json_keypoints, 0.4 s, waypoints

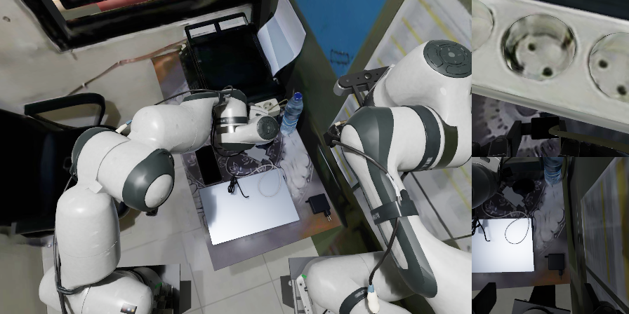R 314 -303 465, 13 2 -99, 18 -98 0, 89. L 537 -63 55, 38 18 -91, 48 -88 3, 42. Camera 12 -12 1135, 38 -2 -93, -6 -100 0
{"right": {"points": [298.7, -305.3, 584.1, 304.3, -249.1, 465.1, 324.0, -355.9, 465.1]}, "left": {"points": [491.1, -83.9, 164.2, 551.6, -89.5, 56.2, 521.9, -35.6, 54.3]}}

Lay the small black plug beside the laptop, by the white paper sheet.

{"right": {"points": [298.8, -305.3, 584.0, 304.5, -248.8, 465.0, 324.2, -356.2, 465.1]}, "left": {"points": [489.0, -82.4, 173.2, 536.7, -68.2, 63.5, 526.6, -49.9, 63.5]}}
